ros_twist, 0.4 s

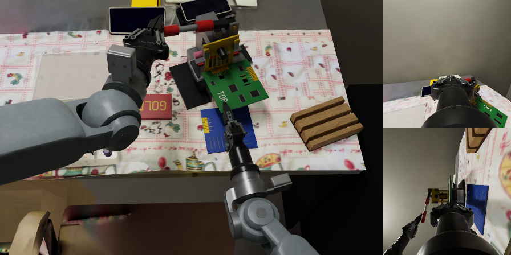R 591 -103 84, 99 13 -1, -1 1 -100, 4. L 705 38 274, 94 -30 -17, -30 -95 1, 4. Camera 111 13 876, 47 -3 -88, -7 -100 0

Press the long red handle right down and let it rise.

right_twist: {linear: {x: 0.023, y: 0.007, z: -0.002}, angular: {x: 0.00, y: 0.00, z: 0.00}}
right_gripper: {position: 0.000}
left_twist: {linear: {x: 0.000, y: 0.000, z: 0.000}, angular: {x: 0.00, y: 0.00, z: 0.00}}
left_gripper: {position: 0.003}
